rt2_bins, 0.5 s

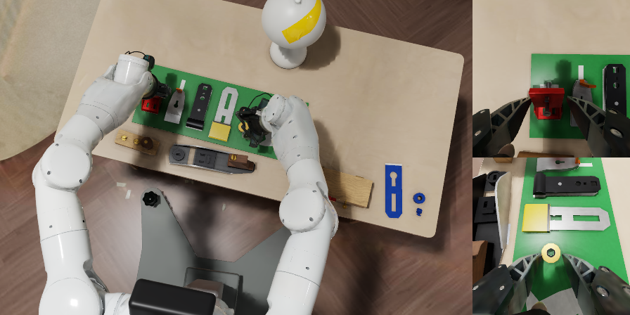R 548 -36 17, 3 42 -91, 100 -6 0, 42. L 593 264 53, 22 -1 -98, -5 -100 0, 58. Camera 163 -93 1413, 20 5 -98, 20 -98 -1

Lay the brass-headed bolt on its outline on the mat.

0 127 119 148 128 128 128 129 124 128 150 128 128 128 75
